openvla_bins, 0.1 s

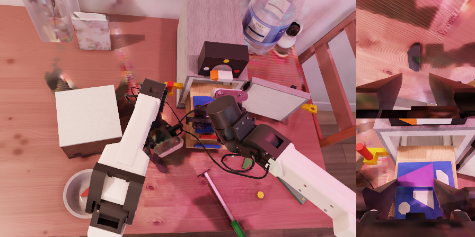R 88 -21 757, -18 -36 91, 98 4 21, 56. L -52 108 821, 11 70 70, 84 -44 31, 41. Camera 847, 15 -39 -91

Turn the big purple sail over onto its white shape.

128 128 129 129 130 128 133 128 128 128 128 128 128 117
